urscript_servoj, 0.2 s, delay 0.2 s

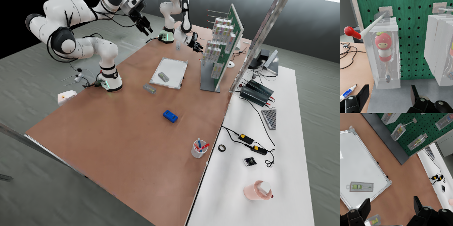R joints 93 -69 -16 -161 -58 104 22, 246 -274 430, 67 19 -72, 73 -36 58, 76. L joints -51 20 7 -133 102 123 -148, 534 267 151, 87 30 -39, 30 -95 -7, 71. Camera 851 -1152 876, -24 55 -80, 88 47 6
servoj([1.6208, -1.2126, -0.2829, -2.8112, -1.0042, 1.8104, 0.3837]) # right
rq_move(38) # right
servoj([-0.8851, 0.3497, 0.1170, -2.3257, 1.7883, 2.1537, -2.5808]) # left
rq_move(52) # left

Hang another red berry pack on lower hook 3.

rq_move(39) # right
servoj([-0.8974, 0.1292, 0.0912, -2.4685, 1.6312, 2.2253, -2.1044]) # left
rq_move(51) # left
